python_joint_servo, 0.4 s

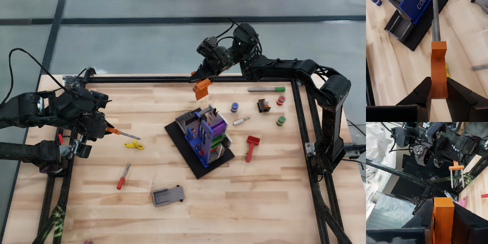R joints -43 115 74 51 -78 81, 188 -11 288, -57 82 4, 24 22 -94, 12. L joints 14 49 52 -58 0 41, 57 241 221, 14 -57 -81, -87 32 -38, 13. Camera -310 11 1041, 43 1 -90, 0 -100 -1
right.servo_j([-0.742, 2.001, 1.284, 0.886, -1.353, 1.410])
right.gripper.move(0.012)
left.servo_j([0.250, 0.854, 0.908, -1.012, 0.004, 0.710])
left.gripper.move(0.013)

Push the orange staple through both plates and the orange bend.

right.servo_j([-0.725, 2.029, 1.262, 0.887, -1.359, 1.410])
right.gripper.move(0.000)
left.gripper.move(0.000)
